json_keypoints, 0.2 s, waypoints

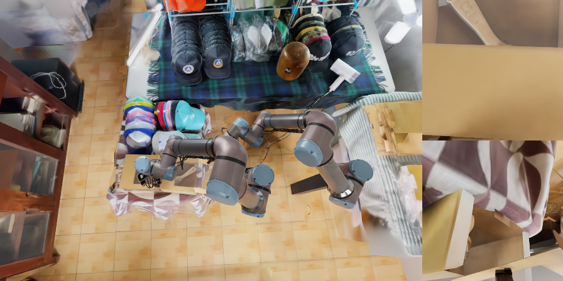R 119 518 124, -59 64 -50, -74 -68 0, 0. L 58 807 99, -1 -7 -100, -100 9 0, 87. Camera -180 516 1456, 31 -1 -95, -5 -100 0
{"right": {"points": [189.3, 441.4, 183.6, 126.2, 524.5, 123.5, 111.3, 510.8, 123.6]}, "left": {"points": [59.6, 815.7, 218.8, 5.2, 811.9, 99.3, 111.6, 801.8, 99.0]}}

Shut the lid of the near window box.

{"right": {"points": [179.3, 441.9, 163.6, 116.3, 525.1, 103.5, 101.3, 511.2, 103.6]}, "left": {"points": [59.6, 817.8, 218.8, 15.9, 812.9, 99.2, 101.1, 804.9, 99.1]}}
